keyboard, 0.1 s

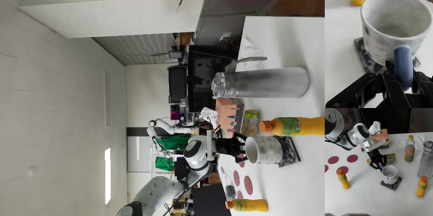R 671 326 1, -76 64 10, 13 0 99, 21. Camera 386, 97 -7 -25, 7 100 0

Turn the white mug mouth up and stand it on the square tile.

> f3 x20
